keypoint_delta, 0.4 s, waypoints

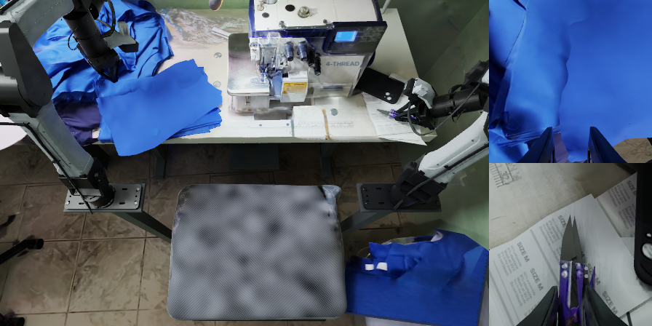R 447 712 455, -58 77 25, 39 -1 92, 19. L -381 627 537, -1 100 -7, 67 -4 -74, 24. Camera 748, -1 92 39, 100 1 0

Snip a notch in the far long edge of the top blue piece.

R508511506502495517487496482 L507465489503502510497498517
